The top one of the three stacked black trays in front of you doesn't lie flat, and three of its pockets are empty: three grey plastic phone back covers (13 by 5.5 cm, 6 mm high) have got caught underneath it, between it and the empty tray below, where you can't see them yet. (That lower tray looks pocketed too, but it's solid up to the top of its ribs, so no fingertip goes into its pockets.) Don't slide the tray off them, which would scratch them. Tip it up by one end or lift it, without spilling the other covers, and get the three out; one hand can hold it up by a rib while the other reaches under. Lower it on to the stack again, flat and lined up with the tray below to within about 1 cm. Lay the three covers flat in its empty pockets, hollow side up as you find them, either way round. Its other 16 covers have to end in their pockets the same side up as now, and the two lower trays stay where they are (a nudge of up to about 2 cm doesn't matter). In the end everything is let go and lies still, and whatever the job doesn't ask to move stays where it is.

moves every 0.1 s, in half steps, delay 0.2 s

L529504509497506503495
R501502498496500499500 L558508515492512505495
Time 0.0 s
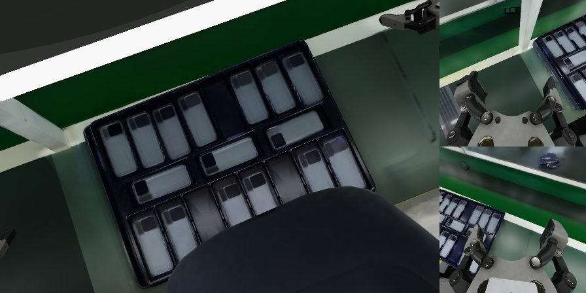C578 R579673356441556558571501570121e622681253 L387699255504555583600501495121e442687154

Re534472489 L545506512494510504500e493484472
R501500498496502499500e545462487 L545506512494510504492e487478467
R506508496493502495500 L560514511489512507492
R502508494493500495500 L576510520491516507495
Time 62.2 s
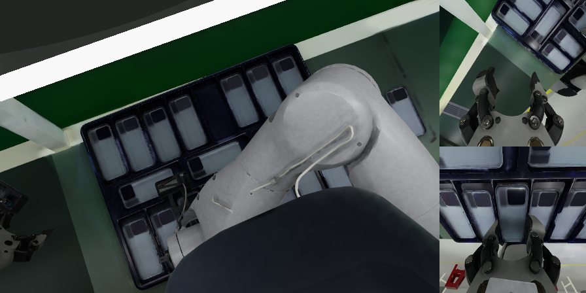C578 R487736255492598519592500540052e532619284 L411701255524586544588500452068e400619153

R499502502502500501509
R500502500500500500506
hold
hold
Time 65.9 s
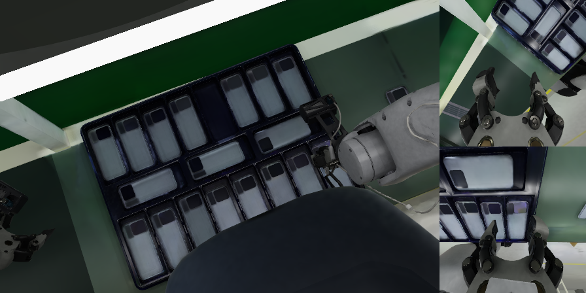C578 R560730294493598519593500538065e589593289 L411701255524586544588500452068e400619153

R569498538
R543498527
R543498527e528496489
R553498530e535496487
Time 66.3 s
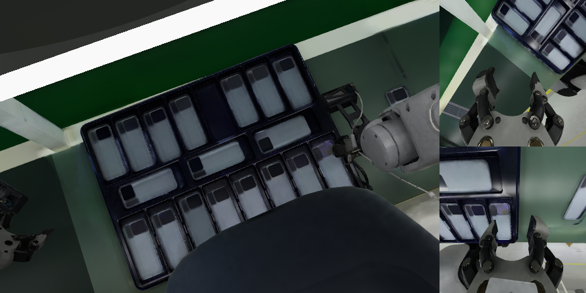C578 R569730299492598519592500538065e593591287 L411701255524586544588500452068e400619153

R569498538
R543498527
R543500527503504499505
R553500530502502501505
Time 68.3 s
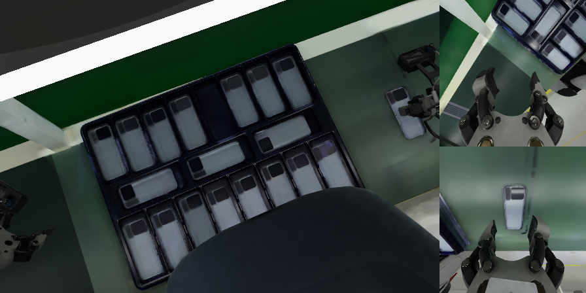C578 R612737322492598520593500537070e611600285 L411701255524586544588500452068e400619153

R501514503
R502514501
R504516501
R504516501
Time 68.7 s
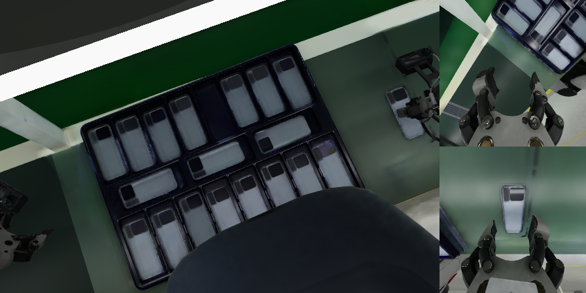C578 R612740322492598520593500537070e612603286 L411701255524586544588500452068e400619153

R501510503
hold
hold
hold
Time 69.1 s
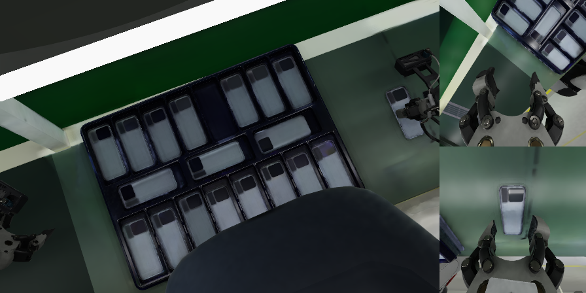C578 R613742322492598520593500537070e612605286 L411701255524586544588500452068e400619153

hold
R500514500500502500500
R500528500500504500500
R499530497
R499526497
R501518498
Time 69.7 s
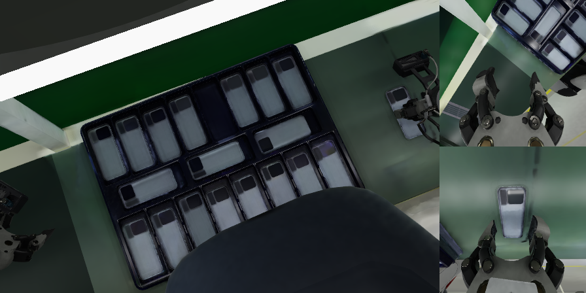C578 R613746322493598520593500536070e613608287 L411701255524586544588500452068e400619153

R501512498
R500506500500500500468
R500502500500500500468
R500500500500500500479
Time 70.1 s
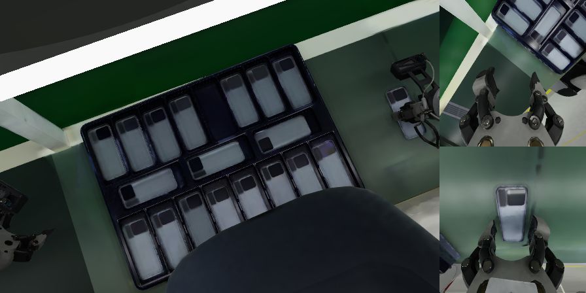C578 R613749322493598520594500535065e613611288 L411701255524586544588500452068e400619153

R500500500500500500487
R500500500500500500487
R500500500500500500487
R500470500
R500440500
R485408505
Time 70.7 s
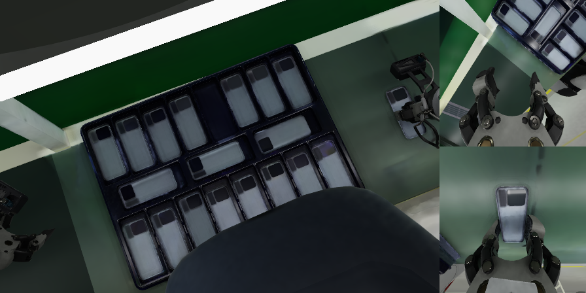C578 R613748322493598520594500535052e613609287 L411701255524586544588500452068e400619153

R474394507e496410454
R449426507e497440467
R431466507
R419488500
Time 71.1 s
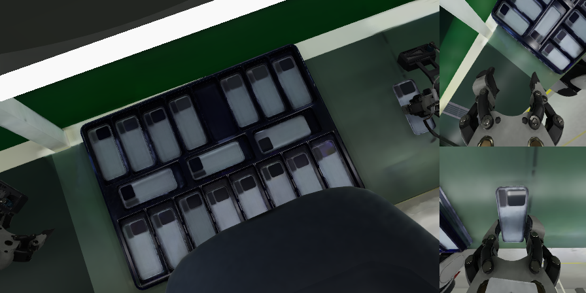C578 R610733322493598519594499535052e612597283 L411701255524586544588500452068e400619153

R447494500
R448498498
R439500497
R420500496e492508510
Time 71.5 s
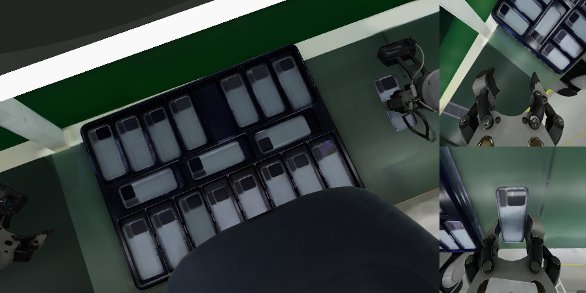C578 R598730322493598520594499535052e610594282 L411701255524586544588500452068e400619153

R448500496e500508506
R446500495
R437502496497498501490
R420502496
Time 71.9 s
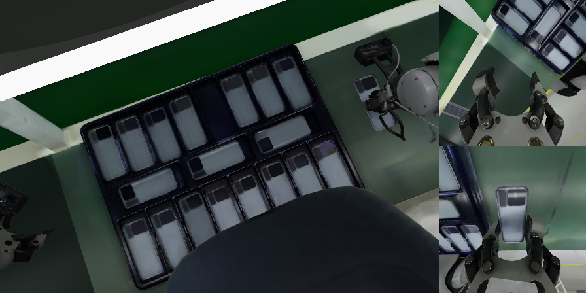C578 R586729322493598520594499535052e608595284 L411701255524586544588500452068e400619153

R448502496
R448500496
R437500496
R420500496e479516518
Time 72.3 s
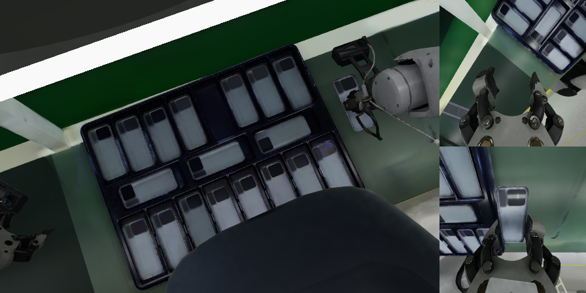C578 R574730322492598519593500536052e604596287 L411701255524586544588500452068e400619153

R448502496e490514511
R448502496
R439500499
R420500498502496501490
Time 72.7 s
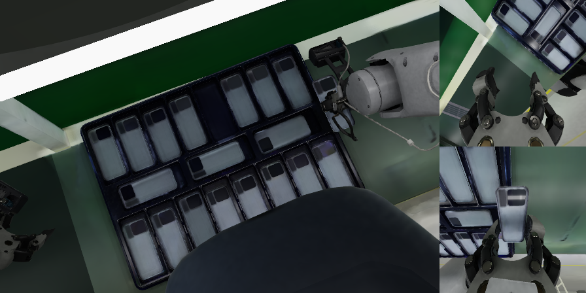C578 R562730322492598519593500536052e600599289 L411701255524586544588500452068e400619153

R447500500
R450502496
R439500499
R422500499
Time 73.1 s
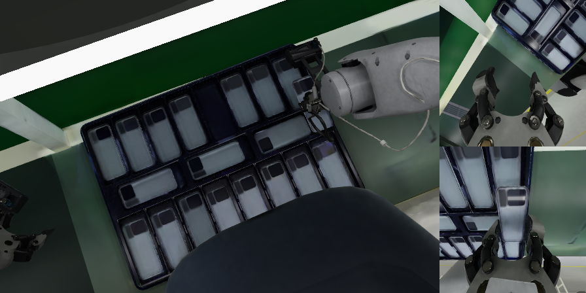C578 R551729322492598520593500537052e593601292 L411701255524586544588500452068e400619153

R448500498e477516511
R448502498e477518511
R437502496
R422500497
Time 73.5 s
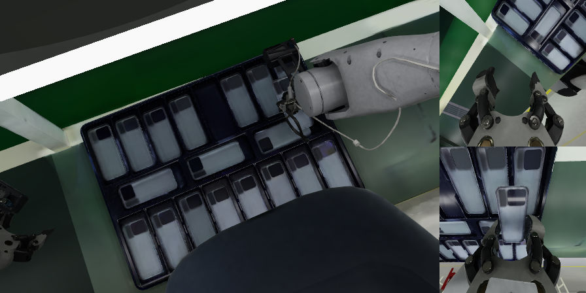C578 R538729322492598520593500537052e586603295 L411701255524586544588500452068e400619153

R448500498
R448502498
R437502496
R420500496498496499490
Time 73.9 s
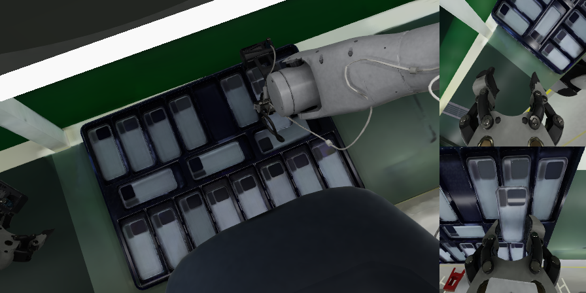C578 R527729322492598520593500537052e579606296 L411701255524586544588500452068e400619153

R448500496
R449502498e469516503
R439502497
R427500494
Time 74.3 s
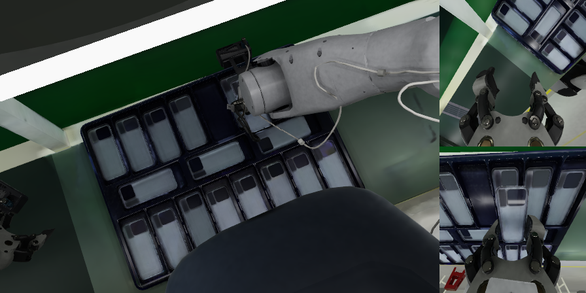C578 R516729322492598519593500538052e571608297 L411701255524586544588500452068e400619153

R446500495
R460510498
R467516498
R472518496
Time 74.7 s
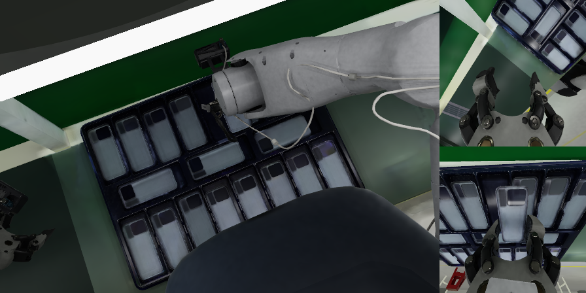C578 R504729322492598519592500538052e564612297 L411701255524586544588500452068e400619153

R476514495
R482512496
R484508496
R486508497e477498494
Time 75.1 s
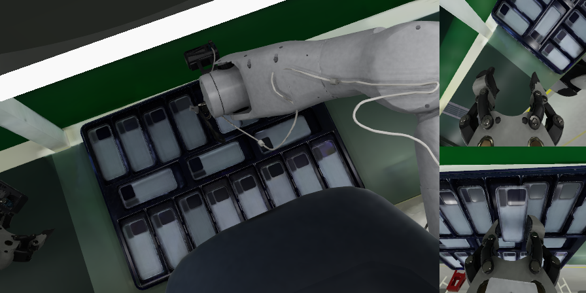C578 R499732322492598519592500538052e559615297 L411701255524586544588500452068e400619153

R486508497e476496491
R487506500
R487504501
R492504499
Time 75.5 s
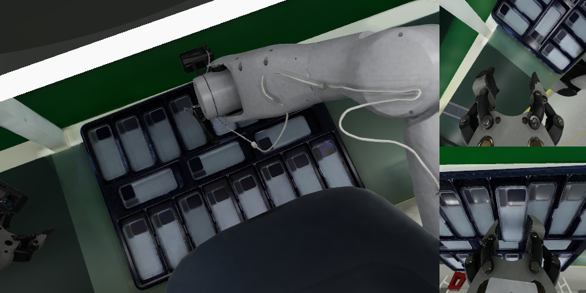C578 R497734321492598519592500538052e555616296 L411701255524586544588500452068e400619153

R497502497
hold
hold
R500508494500496500490
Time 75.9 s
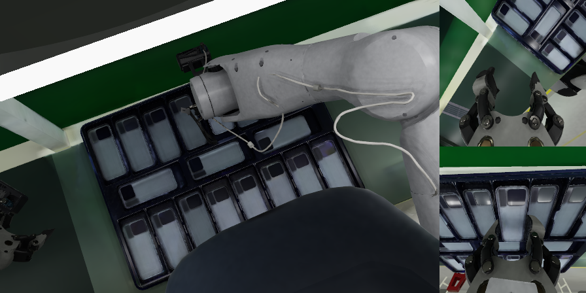C578 R496734321492598519592500538052e554616296 L411701255524586544588500452068e400619153

R500516489
R502518490
R500514494
R501508498500498500514
R500504500500498500509
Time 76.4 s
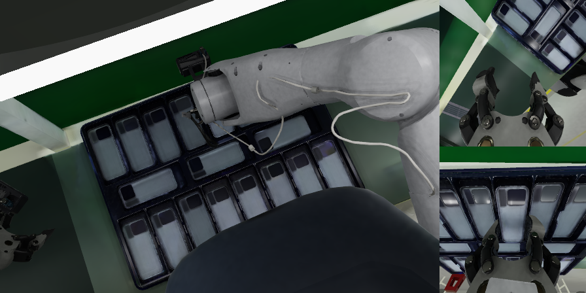C578 R496737320492598519592500540052e554618296 L411701255524586544588500452068e400619153

R500502500500500500506
hold
hold
hold
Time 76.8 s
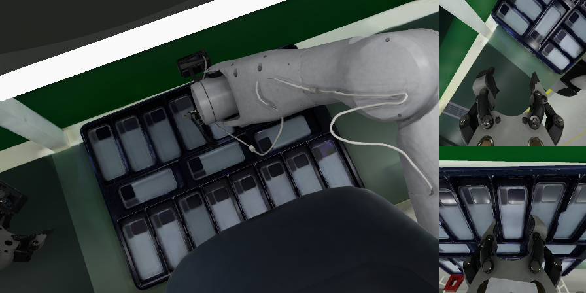C578 R496738320492598519592500540061e554617296 L411701255524586544588500452068e400619153

R502470501
R504442500
R523414500505494504500
R544404495507488505500
R569410492509486505506
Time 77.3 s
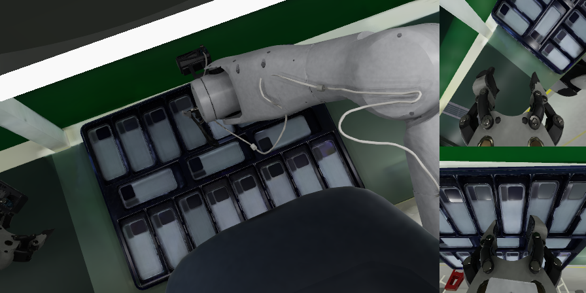C578 R498729319491598520591500542061e559610295 L411701255524586544588500452068e400619153

R584420491511484506506
R592428487511482506508
R592428487511482506505
R574440491509486505505
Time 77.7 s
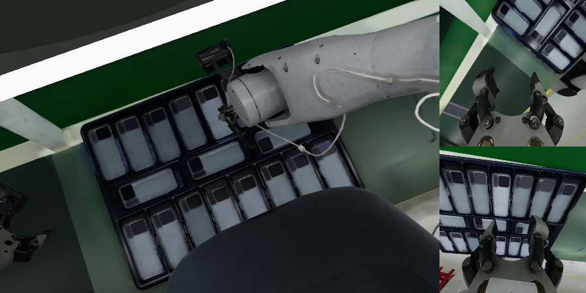C578 R510714317486596524586500551066e572596292 L411701255524586544588500452068e400619153

R556454493507492505500
R529476496503496503500
R510490497
hold
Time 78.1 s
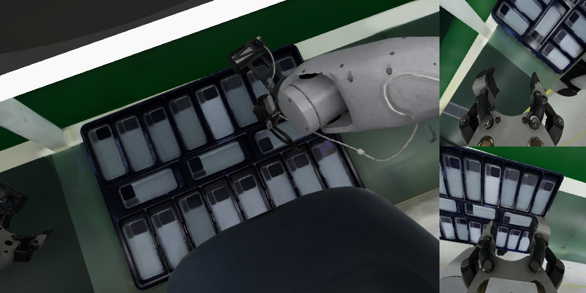C578 R523704315480594528581499559072e587587285 L411701255524586544588500452068e400619153

hold
hold
hold
hold
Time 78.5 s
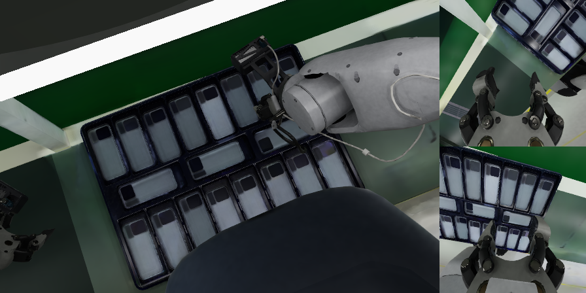C578 R524704315480594528581500559072e589586284 L411701255524586544588500452068e400619153

hold
hold
hold
hold
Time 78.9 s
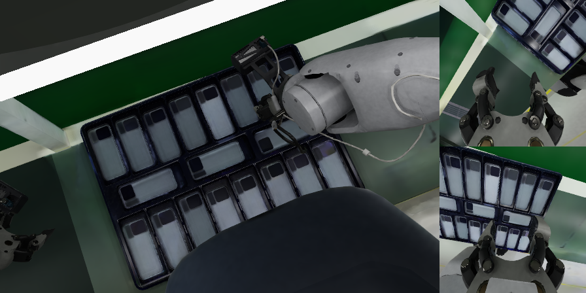C578 R524704315480594528581500559072e589586284 L411701255524586544588500452068e400619153

hold
hold
hold
hold
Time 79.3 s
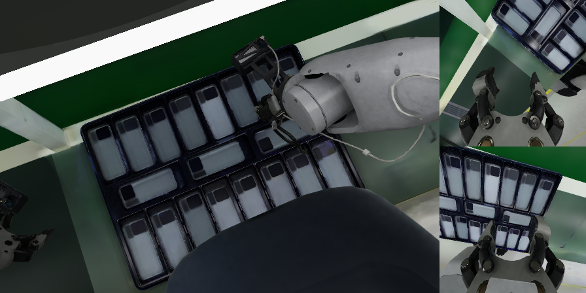C578 R524704315480594528581500559072e589586284 L411701255524586544588500452068e400619153

done
